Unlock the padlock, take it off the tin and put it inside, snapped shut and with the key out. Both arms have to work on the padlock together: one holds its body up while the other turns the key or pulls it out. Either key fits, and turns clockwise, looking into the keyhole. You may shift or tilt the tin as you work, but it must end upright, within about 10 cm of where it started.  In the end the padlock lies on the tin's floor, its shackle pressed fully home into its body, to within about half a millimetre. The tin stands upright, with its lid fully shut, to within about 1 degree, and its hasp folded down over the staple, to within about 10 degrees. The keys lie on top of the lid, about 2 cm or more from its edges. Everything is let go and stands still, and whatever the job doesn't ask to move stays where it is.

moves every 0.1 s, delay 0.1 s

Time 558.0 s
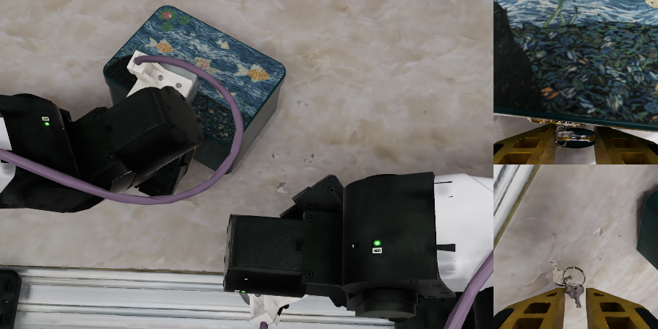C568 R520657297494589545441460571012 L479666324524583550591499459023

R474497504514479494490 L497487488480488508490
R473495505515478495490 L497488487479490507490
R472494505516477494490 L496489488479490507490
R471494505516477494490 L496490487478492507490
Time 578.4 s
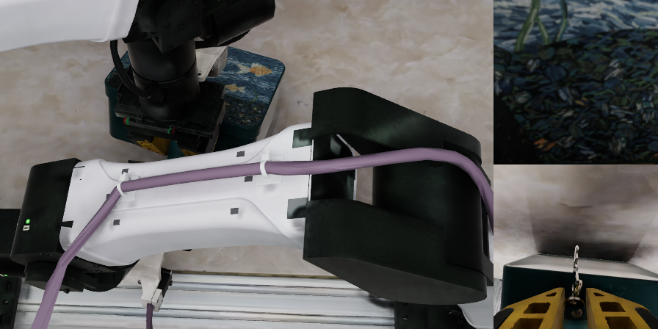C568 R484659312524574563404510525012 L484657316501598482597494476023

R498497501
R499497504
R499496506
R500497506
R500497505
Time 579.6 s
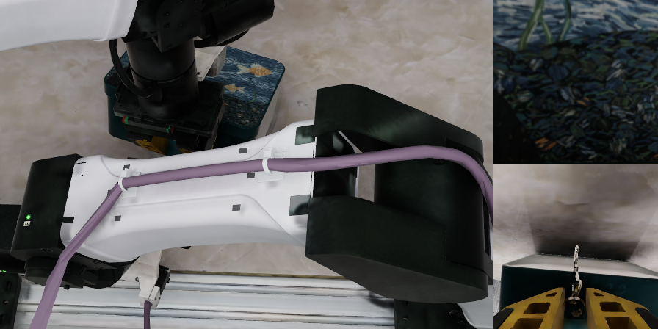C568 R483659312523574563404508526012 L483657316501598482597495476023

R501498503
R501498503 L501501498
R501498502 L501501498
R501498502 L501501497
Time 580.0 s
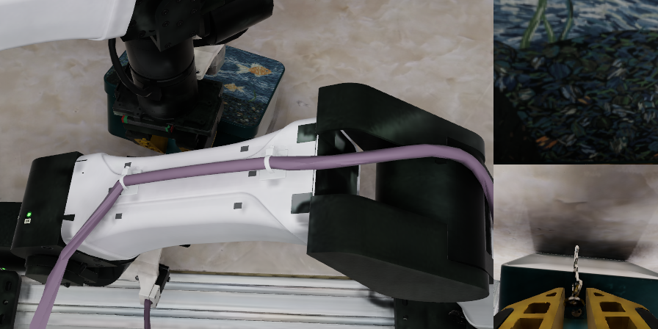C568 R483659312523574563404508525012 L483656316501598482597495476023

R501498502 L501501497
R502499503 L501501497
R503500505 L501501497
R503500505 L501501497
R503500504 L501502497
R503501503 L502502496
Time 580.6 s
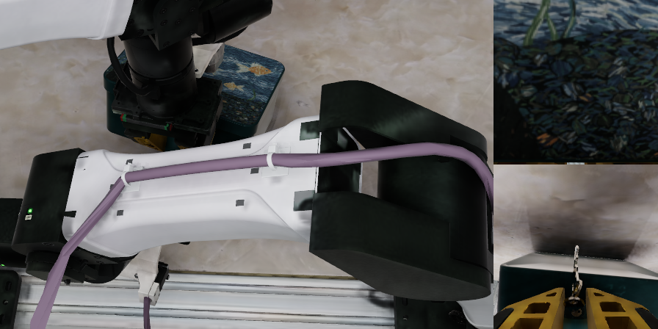C568 R483659313522574563403508525012 L483656317501599483597495476023

R504501503 L502502495
R504501503 L502502495
R504501503 L502502495
R504501502 L502502495
R504501502 L502502495
R504501500 L503502495497500500490
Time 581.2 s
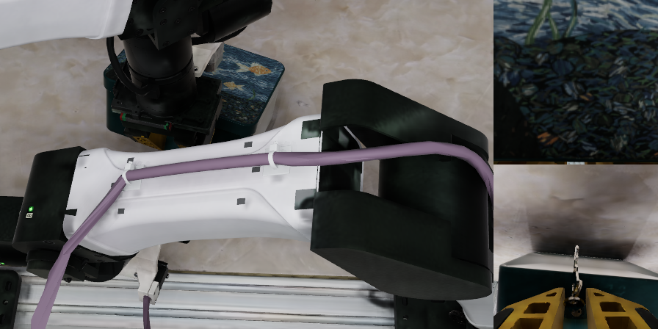C568 R483659313522575563403507525012 L483656317501599484597495476023

R503501499 L503502495497500500490
R502501497 L502502494497500500490
R502502496 L502502494497501500490
R502502496501500498514 L502502494497501500490
R502502496 L502502494497501500490
R502502496 L502502494497500500490
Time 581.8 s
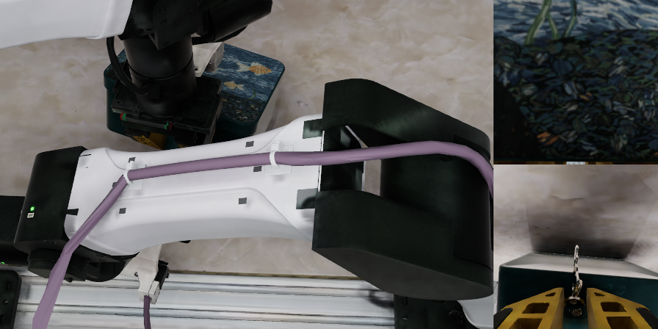C568 R483658313521574563403507525019 L483656318501599485597496476023

R502504495500500498491 L503502492495500500490
R502505494499500498491 L502502492495500500490
R503505494499500497494 L501502492496501500490
R502506495 L501502491495501500490
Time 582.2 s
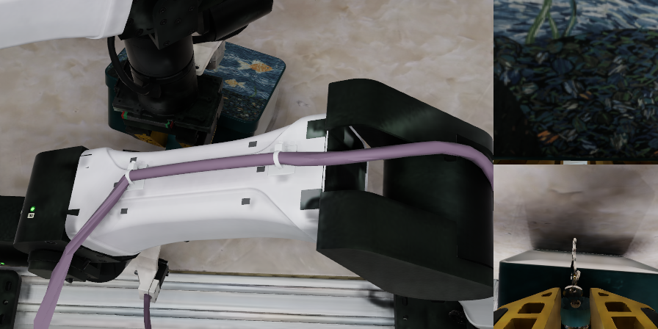C568 R483658314521573565403506525017 L483656318501599485597495476023

R502506495 L501502491495500500490
R503506495498500498500 L501502492495500500490
R502506496 L501502492496500501490
R501506495 L500502493496501501490
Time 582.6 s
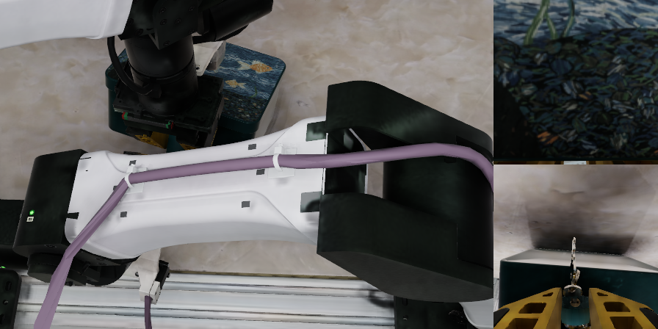C568 R483657313521573565403507525016 L483656318502599484597494476023

R500506495 L499502494497501501490
R499506494 L499502495497500501490
R499506494 L499501496
R498507495 L498500497
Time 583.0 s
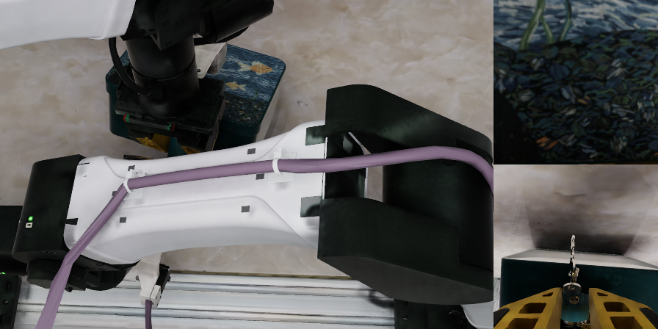C568 R483657312521573565403507524016 L484657317502598482597494476023

R498507496 L498500498
R498507497 L498499499
R498507497 L498499499
R498507497 L498499499
R498507498 L498499499
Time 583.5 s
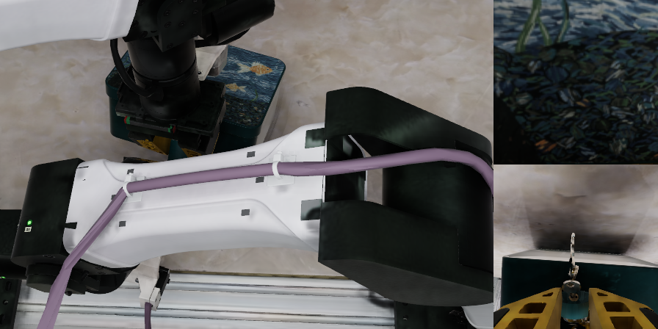C568 R483657312521573565403506525016 L484657316502598481597494476023

R499509498
R500510497497501498500 L499499501
R500511497497501498500 L499499502
R500511497497501499500 L499499502
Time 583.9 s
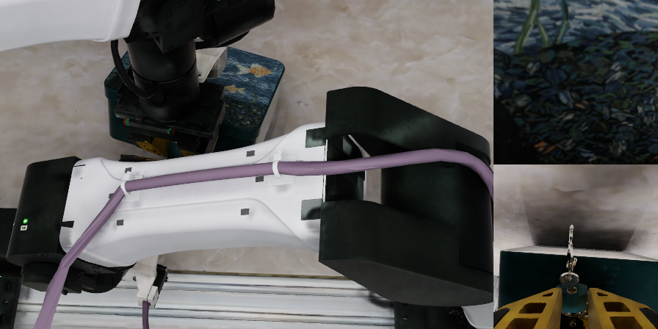C568 R482656312522572566403507524016 L484657316501598481597494476023

R501510497 L499499502
R501510497 L499499502
R500510497 L499499502
R501509495497501500511 L500499501
R501509493497501500511 L500499501
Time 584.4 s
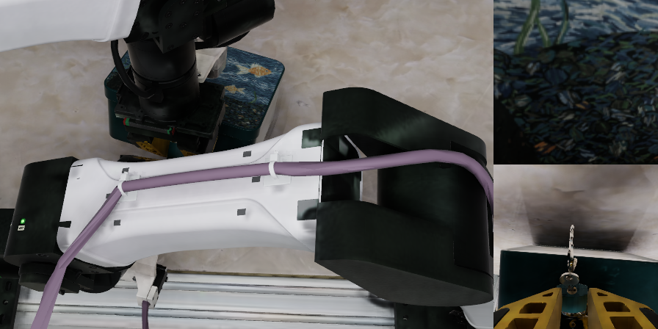C568 R482656312522572566403507524018 L484657316501598481597494476023

R502510491497501499506 L499499502
R502509490497501499500 L500499502
R503510491497501499500 L500499502
R503510492496501499500 L500498502
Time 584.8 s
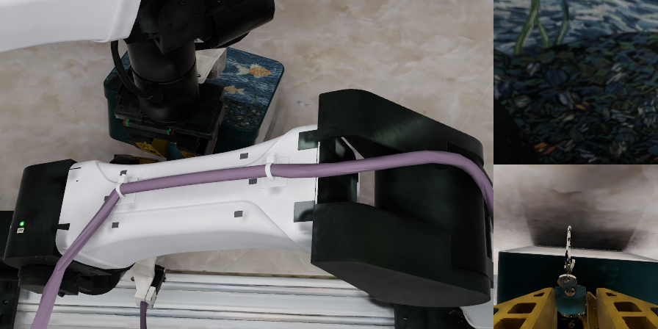C568 R482656312522571567403506525026 L483657315501598480597495476023

R504510493496501499500 L500498502
R504510494496501499500 L500498502
R504510493496500498500 L500498502
R504510493496500498500 L500498502
R504510493496500498500 L500498502
R504510493496500498500 L500499502
R504510493496500499500 L500498502
R504510494496501499500 L500498502
R503509495496501499500 L500498502
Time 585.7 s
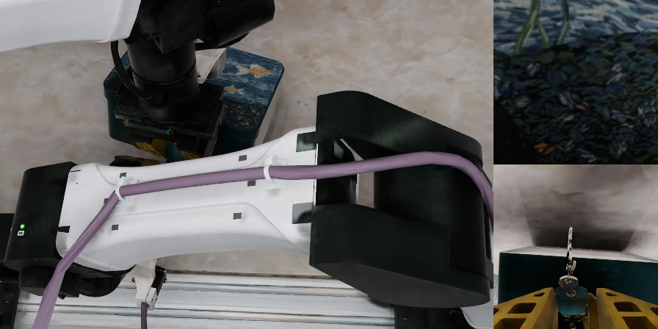C568 R483658311522572566403507525026 L483657315500598480597495476023

R500502497 L501499503
R498495499 L503499504
R498492501 L504499504
R498492501 L504499504502501498490
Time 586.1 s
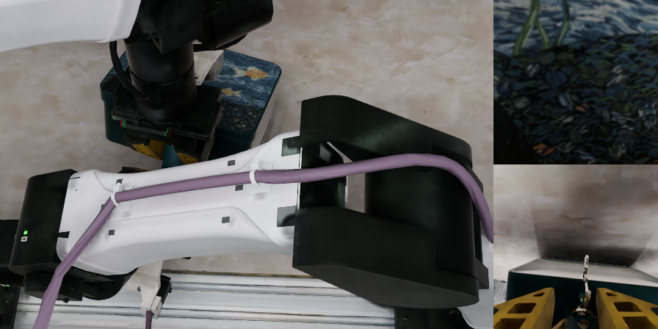C568 R484661310524574563404510526026 L482657315499598479597496476023

R498492501 L504499504
R498492501 L504499504
R498492501 L504499504
R498492501 L504499504
R498493501 L504499504
R498493501 L504499504
R498493501 L504499503
R498494501 L504499503
R498496501 L503499503
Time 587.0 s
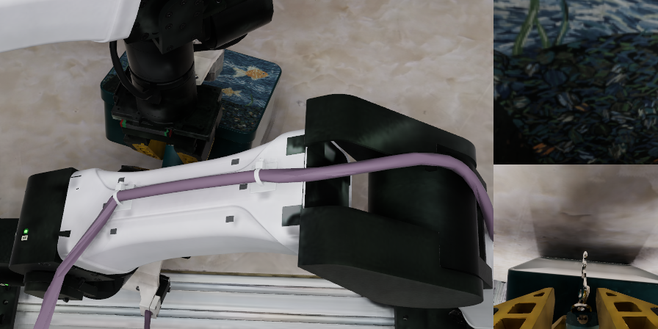C568 R483660310524574563404508526026 L482657315499598479597496476023

R499498501 L503499503
L503500502
L502500501
hold
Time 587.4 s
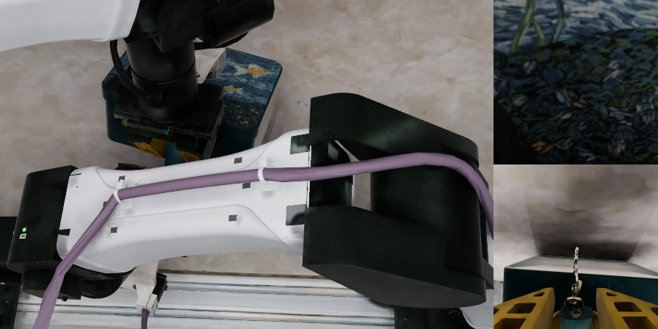C568 R483659310523574564404507526026 L483657315500598480597495476023

hold
hold
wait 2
R500501499500500499494
R500502498500500499494
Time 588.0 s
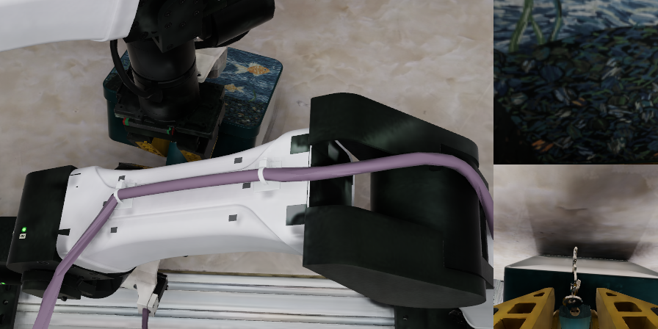C568 R483659310523574564404508526025 L484657315501598480597494476023

R500502498500500500492
R500503498500500499495
R501503498
R501503498
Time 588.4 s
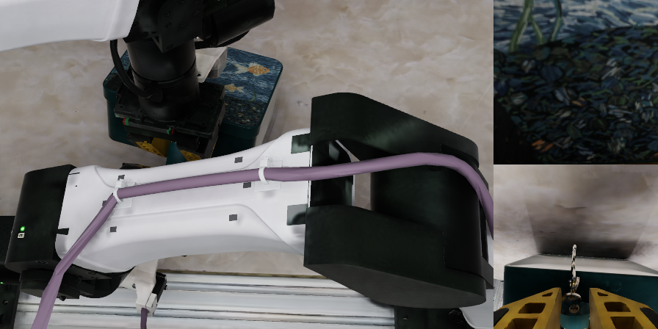C568 R483659310523574564404507526017 L484657315501598480597494476023

R500504498
R500504498
R501504499500500499495
R501504500500500499495
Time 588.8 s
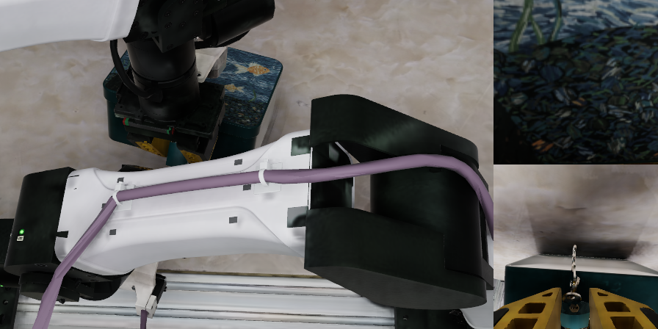C568 R483659310523574564404507526016 L484657315501598480597494476023

R500504500
R500504500
R500503500
R500504500
R500503500500500500487
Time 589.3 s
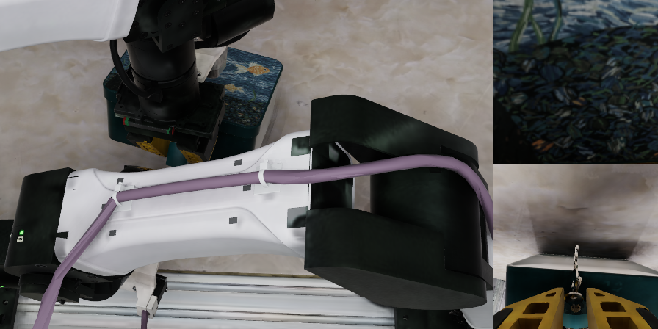C568 R483659310523573564404508526013 L484657315501598481597494476023

R500503500500500500487
R500503500500500500489
R500503500500500500489
R500503500500500500489
R500502502
R501501503
R501500505
R501499506
R501499506
R501499505
R500499504
R500499504
R500499504
R500499504
R500499504
R500499504
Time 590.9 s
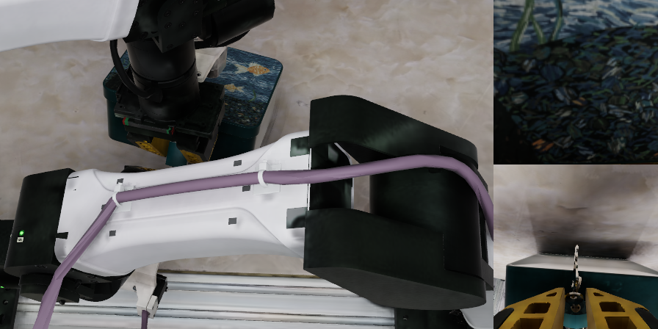C568 R483659310523573564404508526012 L483657316501598481597494476023

R501499503
R501499502
R500498501
R500498501 L499500498
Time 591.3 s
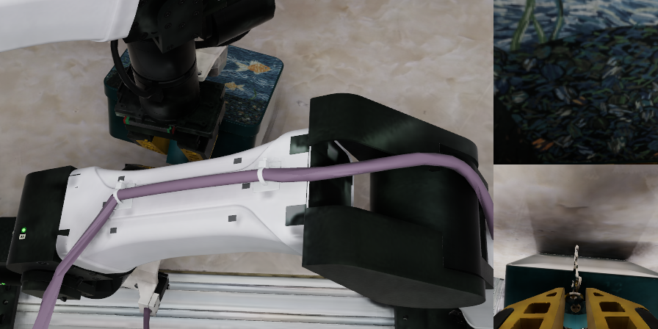C568 R483659311523573564404508525012 L484657316501598482597495475023

L499499498
L499499497
L500499497
L500499497
L499499497
L499499498
L499500497
L500499497
L500500497
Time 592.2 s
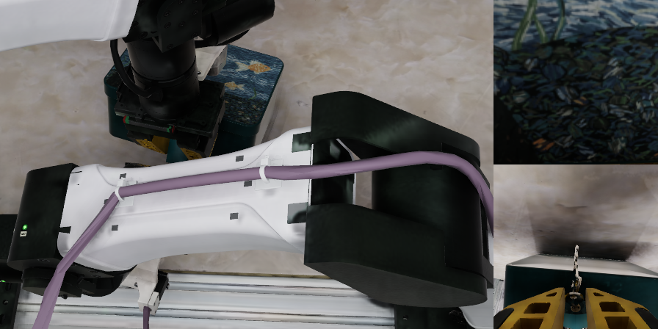C568 R483659311523573564404508525012 L483657316501598482597495476023

L500499498
L499499498
L500500498
L499499498
R501497502 L500499498
R501496505
R501496505
R501497504
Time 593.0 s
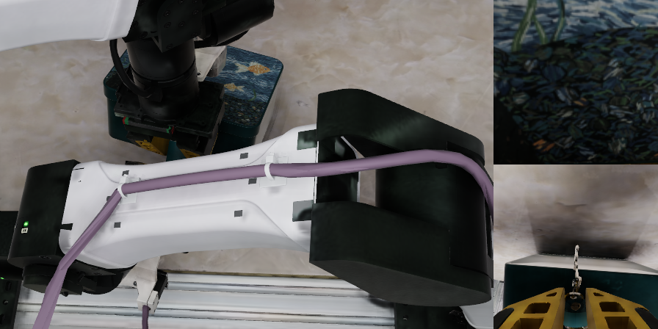C568 R483658311522574563404507526012 L483657316501598481597494476023

R501498504
R501498504
R501498504
R501498504
R500498503
R500498503
R500499503
R500499503
R500499502502496505490 L499501498
R500499501503492512490 L499501498
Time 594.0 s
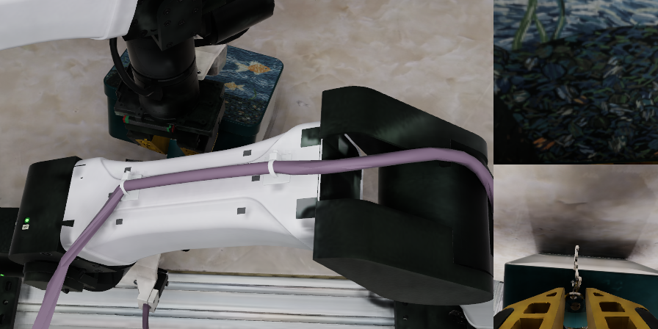C568 R483658311522575563403507525012 L484656316501598481597494476023

R499499500504489517490 L499501497
R497499499505488519490 L498501495
R494500498506487519490 L495503495
R493500498507487520490 L494503494500500504490
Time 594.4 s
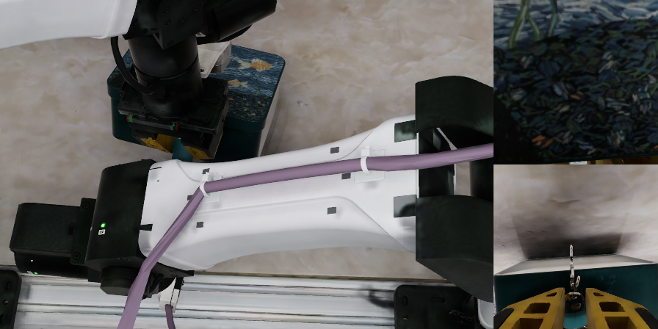C568 R484658311502575566402489516012 L485656316504598481597492476023

R493499497507487520490 L493503494500500504490
R492499497507487520490 L492503493500500504490
R491499497507487520490 L492503493500500504490
R491498497507487521490 L491503493500500504490
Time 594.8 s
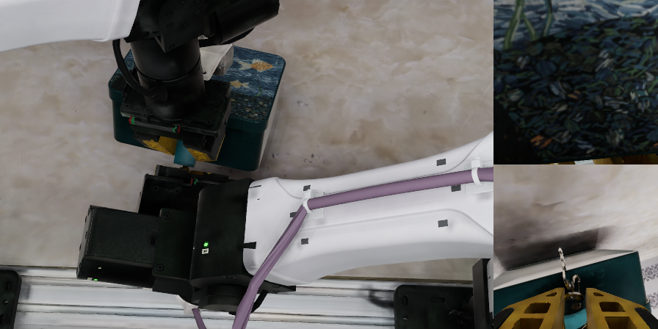C568 R485658311478570568405468502012 L486656316504598481597491476023

R490498496506487522490 L491503493500500504490
R489497495505487522490 L490503492500500504490
R489497495504487522490 L489503492500500504490
R489497495504487523490 L489503492500499504490
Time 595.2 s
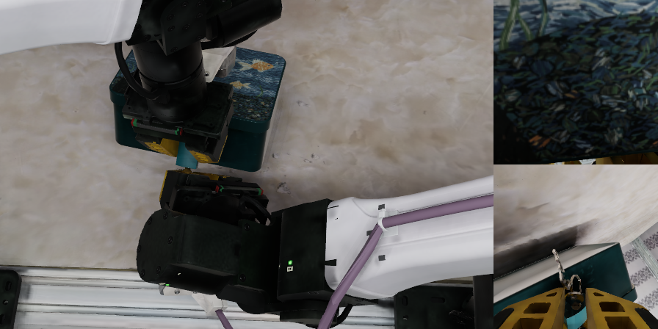C568 R485658310457558569414450488012 L486656315504598482597491475023

R489497494503486524490 L489503492500499504490
R489496494503486524490 L489502492500499504490
R490495495502489518490 L490501493500500504490
R490495496501493512490 L489501494500500503490
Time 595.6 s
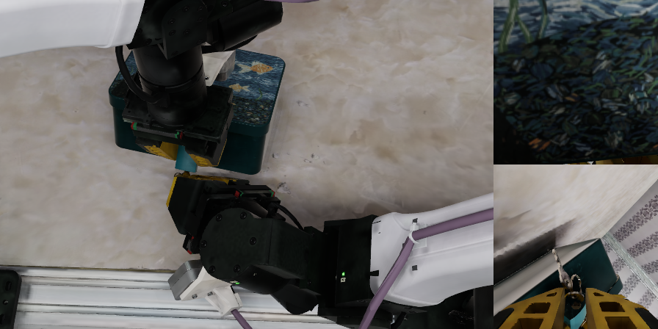C568 R485658310438545564428435476012 L486656314504598481597492476023

R490496496500496507490 L489501494500500503490
R491496497499497506490 L489501494500500503490
R492496498500498505490 L491501495500500503490
R494497499500500504490 L493502497500500503490
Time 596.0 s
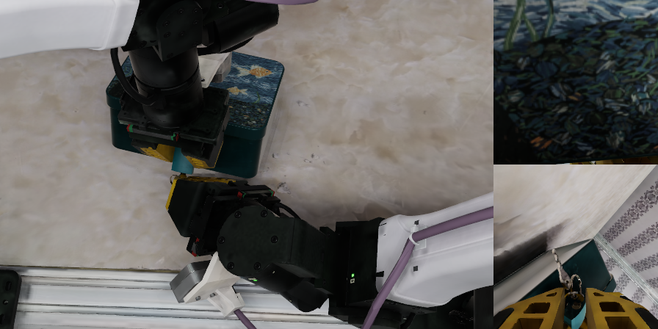C568 R484658309433542562432432472012 L485656314503598481597492476023

R495497500500500504490 L495502497
R497497500500501503490 L496502498
R498496500500501503490 L497501498
R498496500 L498501498
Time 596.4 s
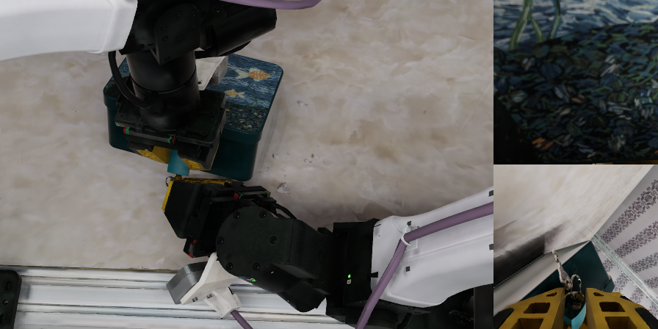C568 R483658309432541561433431472012 L484657313502598482597494476023

R499496500 L498501498
R499496500 L498501498
R499496501 L498501498
R499496501 L498501498
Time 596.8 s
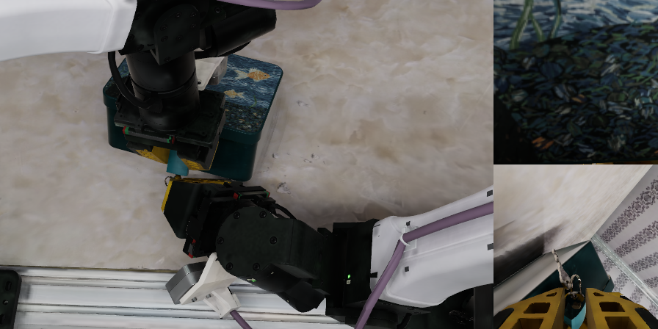C568 R483658309432540561434431471012 L484656313502598482597494476023

R500497501 L499501498498504495490
R500497501500500502490 L499501498497508488490
R500498501 L500502499496511482490
R502499503501501502490 L502502500495513479490
R503500504 L504503500496511484490
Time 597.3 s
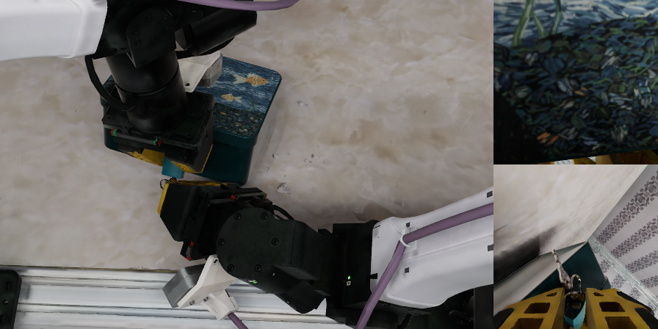C568 R482658308430539559436429470012 L483656312511597480595484472023

R504500505 L504504501497509490490
R504500505 L504504502499507494490
R504500505 L504504502499506496490
R504500505 L503504502499505496490
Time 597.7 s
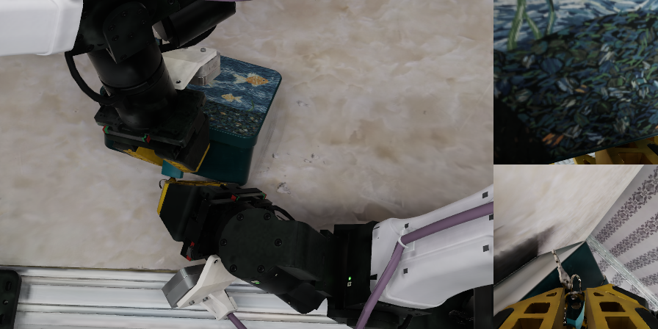C568 R482657308429538559437428470012 L483656312517596477592476468023

R504500505 L503504502499504496490
R504501505 L503504502499504497490
R504500505 L503504502499504497490
R503500502 L503504500499504497490
R503500500 L502504497499504497490
R503500498 L502504495499504497490
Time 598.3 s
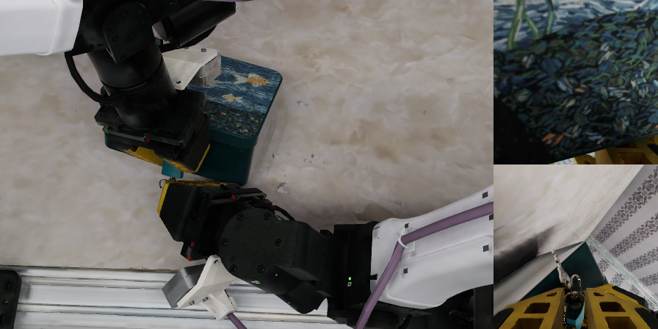C568 R482657308429538559437428470012 L483655312518596477591476468023

R503501497 L502504494499504497490
R503501497501503499490 L502504494499504497490
R503501497501503499490 L502505494500503498490
R503501499501503498490 L502505496500503498490
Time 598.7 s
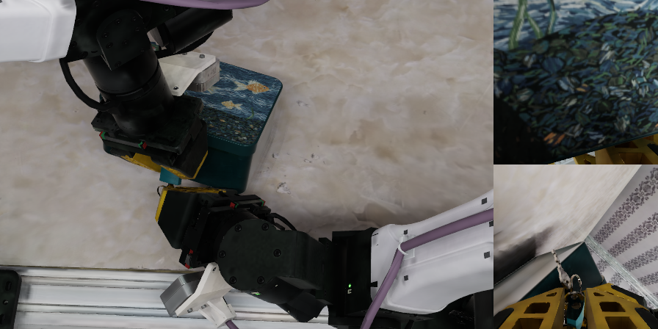C568 R481657305428537559438428470012 L482655310518595476591474467023

R503502502501503498490 L502505499
R504502504501503498490 L503505501
R504502504501503498490 L503505501
R504502504501503498490 L503505501
R504502504501503498490 L503505501
R504502504501503498490 L503505501
R504502504501503498490 L503505501
R503498503498502500490 L502502501497500502490
R502495503496502501490 L501499500495499505490
R501491502493501503490 L500496499493497509490
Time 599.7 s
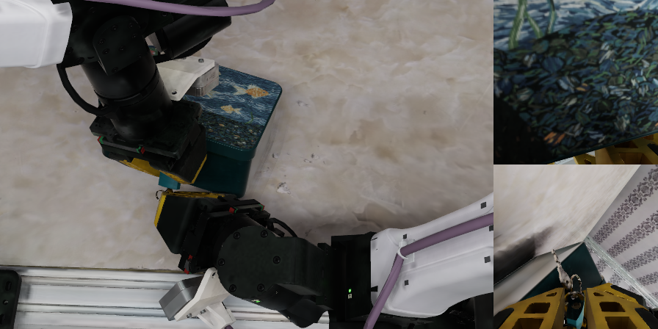C568 R481657304428537559438427470012 L482655309518595476591474466023

R501489501490500504490 L500494499490496512490
R500490501489499504490 L499495499489495513490
R500491501488499504490 L498495499489495514490
R498491500488499504490 L497495498489495514490
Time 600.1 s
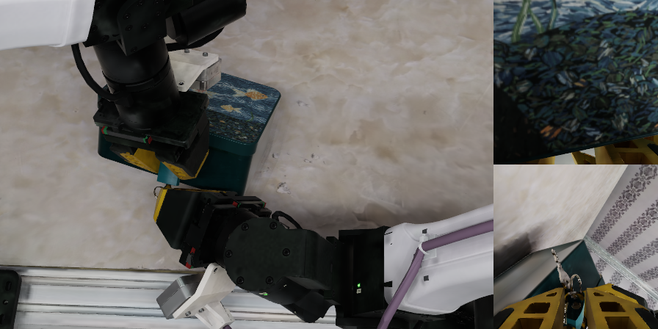C568 R481653304426536556443422475012 L482652309510595471594481470023

R498490500488499504490 L497494498489495515490
R498493500491499502490 L497497498491496512490
R498497500493499500490 L497500498494497508490
R498500501495499499490 L498503498495498505490
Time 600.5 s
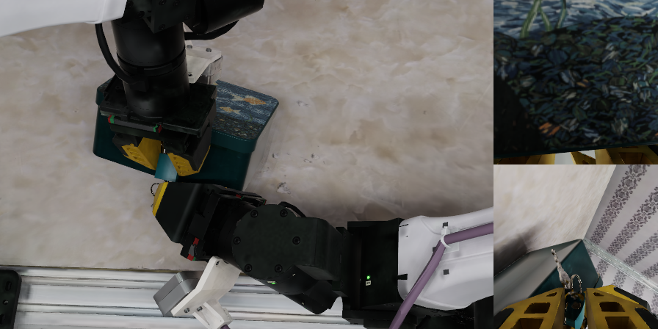C568 R481650304423536553448417480012 L482649309501594465596489474023

R499501502496500498490 L499504499496498504490
R500501502497500498490 L500504500496499503490
R501501502497500497490 L500504500496499503490
R501501503498500497490 L501503501497499502490
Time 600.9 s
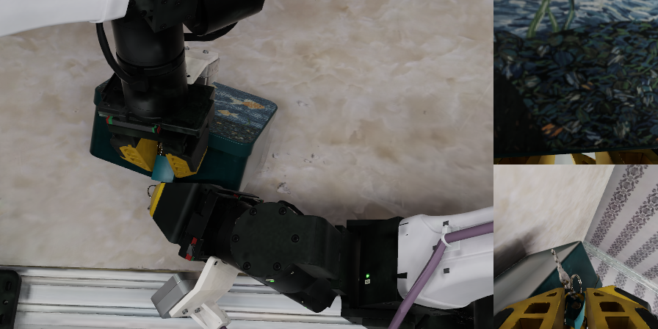C568 R480650303422536551449416482012 L481649308500593464596491475023

R501501503499501497490 L501503501497499502490
R501501503 L501503501
R501500503 L501502501
R501499503
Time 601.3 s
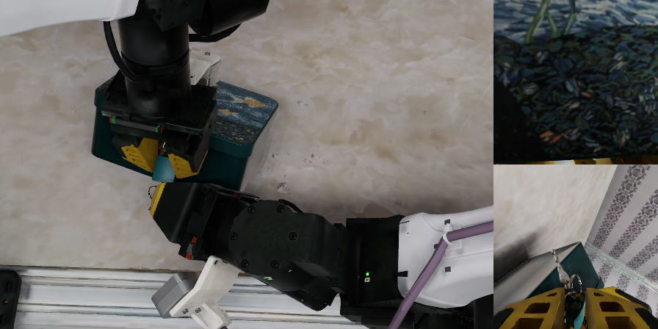C568 R480651303422538551448416483012 L481650308498593462597493476023

R501498503
R500498502
R500499502
R500499502
